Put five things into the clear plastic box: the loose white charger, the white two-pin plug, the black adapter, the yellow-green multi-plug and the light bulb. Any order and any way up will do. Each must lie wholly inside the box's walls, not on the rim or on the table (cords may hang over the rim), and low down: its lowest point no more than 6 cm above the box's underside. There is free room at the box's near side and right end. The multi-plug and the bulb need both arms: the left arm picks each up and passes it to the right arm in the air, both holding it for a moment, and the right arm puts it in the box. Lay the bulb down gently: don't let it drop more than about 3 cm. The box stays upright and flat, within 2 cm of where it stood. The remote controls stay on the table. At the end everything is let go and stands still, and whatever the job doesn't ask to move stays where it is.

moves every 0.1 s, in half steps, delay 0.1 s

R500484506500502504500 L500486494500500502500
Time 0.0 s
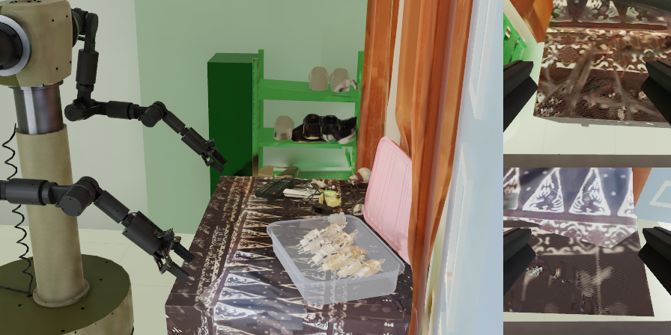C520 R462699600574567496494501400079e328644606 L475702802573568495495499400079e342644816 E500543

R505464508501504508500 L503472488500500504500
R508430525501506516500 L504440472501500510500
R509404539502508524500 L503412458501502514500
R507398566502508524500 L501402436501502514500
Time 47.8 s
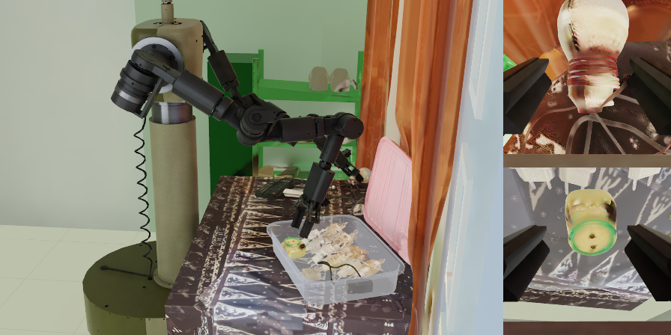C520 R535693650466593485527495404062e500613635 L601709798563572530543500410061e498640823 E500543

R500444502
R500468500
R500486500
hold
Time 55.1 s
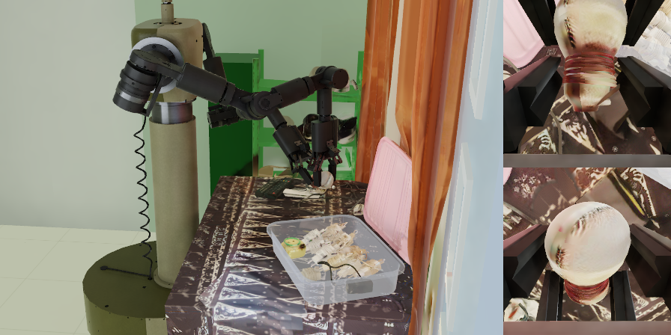C520 R559677702504600495424500434055e501605665 L554677708550564442424499435045e484649818 E500543

L500500500500500500522
L500500500500500500518
L500500500500500500505
hold
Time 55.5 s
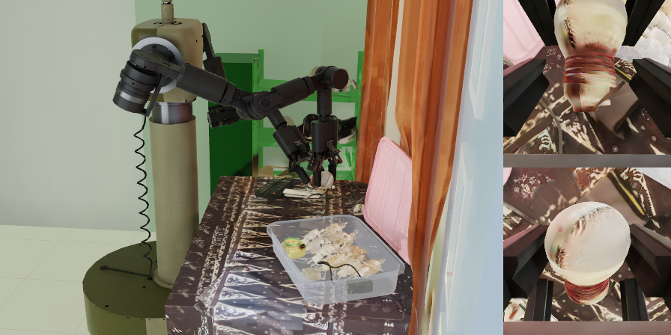C520 R559677702504600495424500435055e501605665 L554677708550564442424499435065e484649818 E500543

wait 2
L491490509
L483478519
R503500484 L482466550500498502500
R508498469 L482460580502494504500e477518518
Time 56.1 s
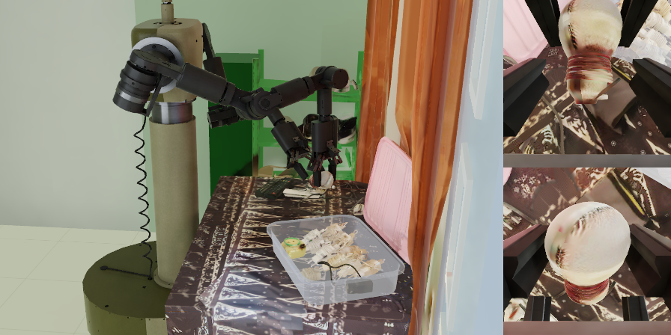C520 R559677702504600495424500435055e501605664 L552673712550564442425499434065e484650820 E500543

R509496429498492500500 L510476604507488508500e483514515
R506496397496484502500 L537496621509480513500
R497504376494470502500 L548498625511480513500
R490504368492456503500 L550498625511480513500
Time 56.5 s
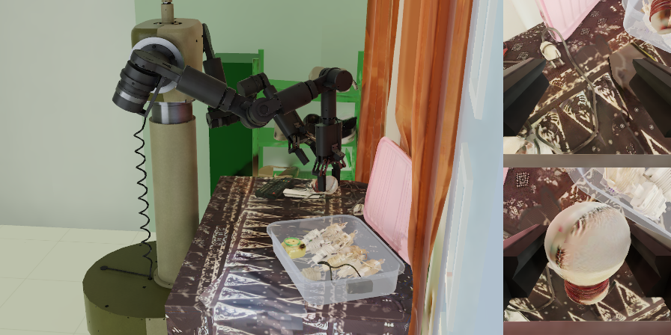C520 R561676685504600494432498426055e502609652 L555669735551571451432498427065e483651826 E500543

R486508365490456503500 L552498626511480513500
R486506367490458503500 L550498625509480513500
R486506367490456503500 L550496625509480513500
R486506367490456503500 L550498625511480511500
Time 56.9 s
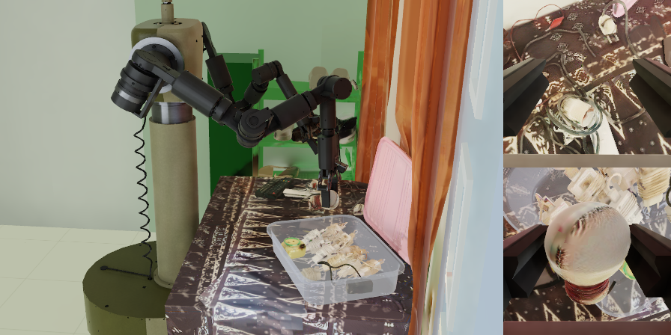C520 R558677657505599489463492408055e498614629 L566669763549579465445497417065e490647833 E500543

R486506365490458503500 L547498617509480511500
R486506365492456503500 L542498609509482511500
R486506367492456503500 L530496576507488508500
R486506367490458501500e447498412 L518498547504494504500
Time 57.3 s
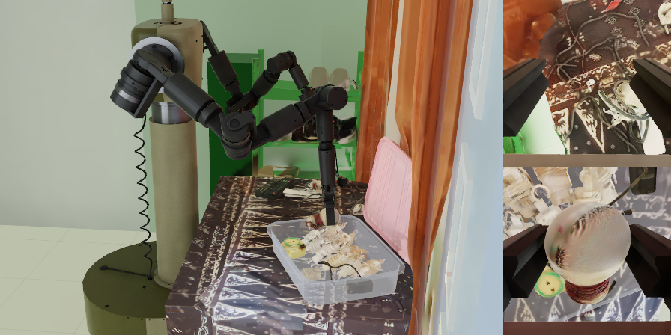C520 R555678628508599485498485401055e491614608 L576668787547585477457499410065e496642841 E500543

R487524381492462501500e444506428 L508500521
R490544396494466502500 L502500506
R495576430496484502500
R499602460
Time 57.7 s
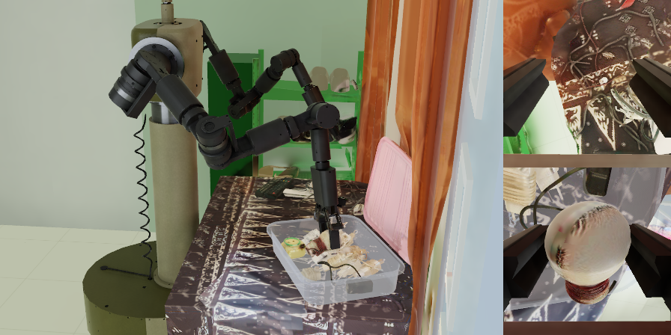C520 R553685604511598482525480405055e480615593 L578668791546586479458500409065e498641842 E500543

R500584480
R501556490 Le497504488
R504542494 Le497504488
R502536494
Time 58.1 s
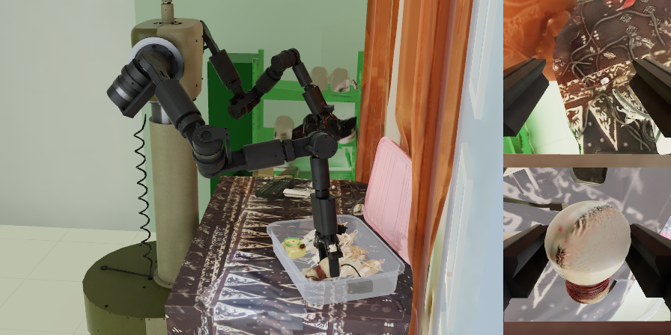C520 R553701599511598482525480405055e476620593 L578668791547586479458501409065e498641842 E500543

R500530496
R500528496
R500516498
R500504500
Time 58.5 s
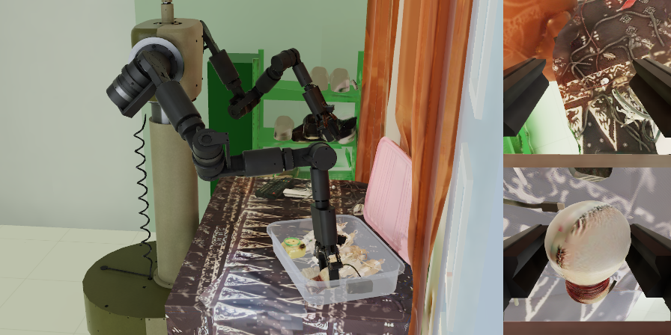C520 R553707599511598482525480405055e476622594 L578668791547586479458501409065e498641841 E500543

hold
hold
hold
R500500500500500500515
R500502500500500500515
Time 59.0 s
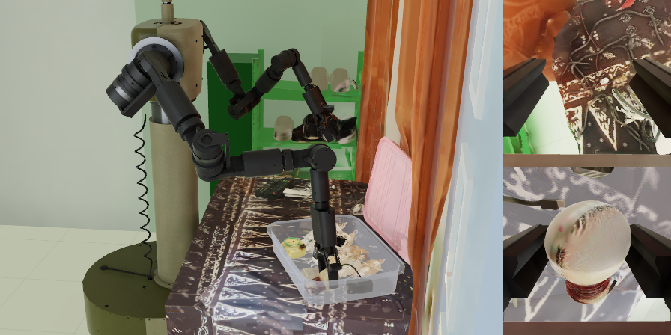C520 R552708598511598482525480405055e475622594 L578668791546586479458501409065e498641841 E500543

R500502500500500500512
hold
hold
hold
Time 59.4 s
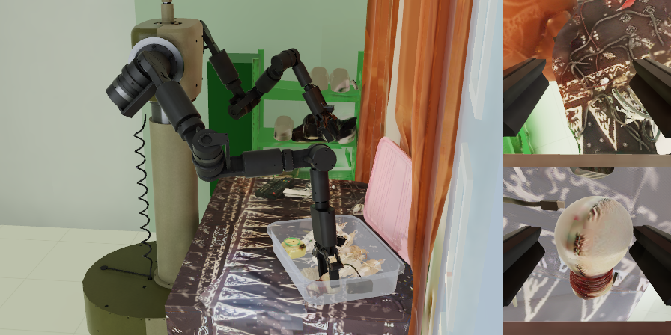C520 R553707598511598482525480405068e475622594 L578668791546586479458501409065e498641841 E500543

hold
R500484502
R498470506
R497436510
R495408514
R493406535
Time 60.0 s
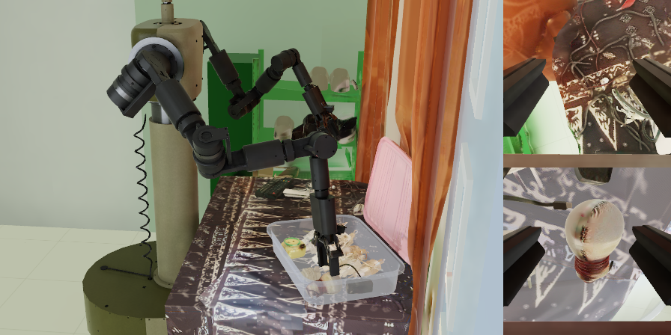C520 R552700601511598482526480405068e476620593 L578668791546586479458501409065e498641841 E500543

R486414553502502498500
R475446584508506499500
R466476609510508501500
R463488619510506501500
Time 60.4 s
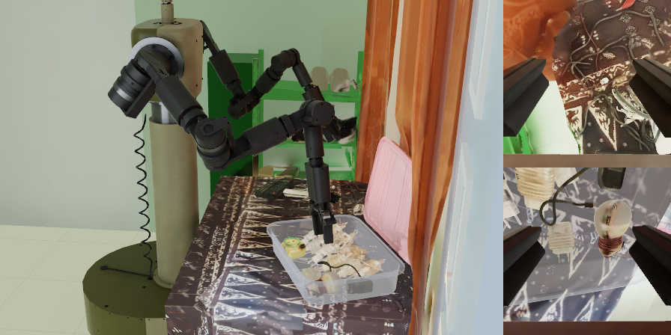C520 R548682615511598485521483404068e480616595 L578668791546586479458501409065e498641841 E500543

R463492621510508499500
R463494619510508499500e517538559
R463494621510506501500e517540569
R472496625510508501500
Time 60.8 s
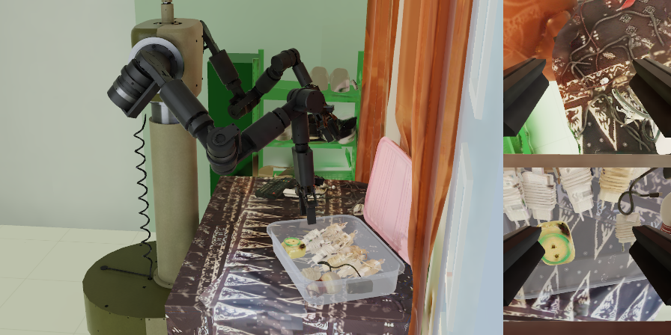C520 R540680641510599492515490402068e484622605 L578668791546586479458501409065e498641841 E500543

R480496626512508499500
R498500627512508497500
R514504625512510497500
R536510622511508485500
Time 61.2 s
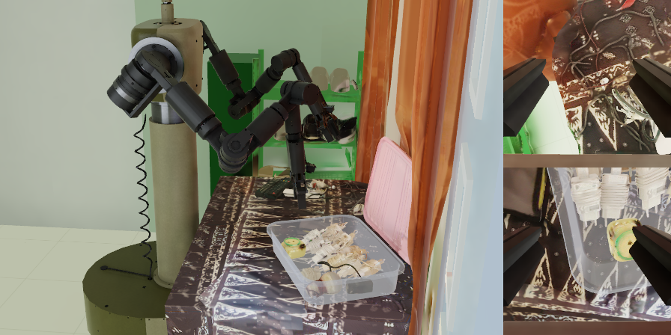C520 R537680668511599499507499400068e488628622 L578668791546586479458501409065e498641841 E500543

R555514614510508471500
R570518603508508469500
R581520592508508473500
R589522587508508473500
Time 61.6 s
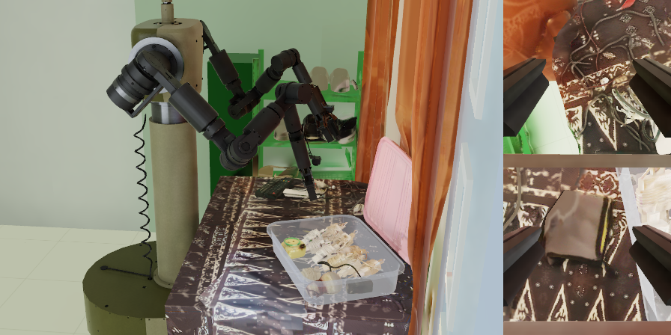C520 R551683692530595505501505400068e488631637 L578668791546586479458501409065e498641841 E500543

R591524585506506473500e490514571
R591522587508506473500e488510575
R591522587508508473500
R582520578506506477500
